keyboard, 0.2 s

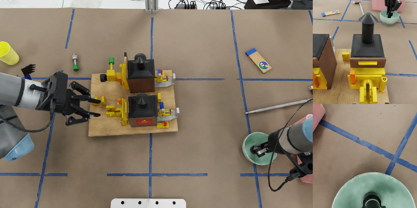R 386 738 103, -1 100 0, -89 -1 -45, 25. L -192 628 216, 71 70 4, 7 -1 -100, 44. Camera 796, 1 94 35, 100 -1 0

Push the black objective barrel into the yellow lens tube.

R> r25 s1 x24 L> a11 r36 s12 e4 l3 z6
